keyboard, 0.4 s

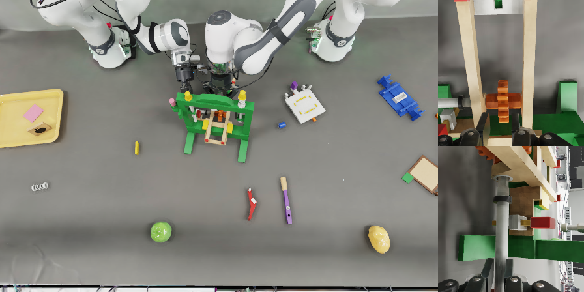R -167 999 510, 11 41 -90, -7 -90 -42, 12. L -29 926 498, -2 97 -23, 99 -1 -15, 22. Camera 1061, -4 95 32, 100 4 0

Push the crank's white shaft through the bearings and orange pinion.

R> a1 w2 x12
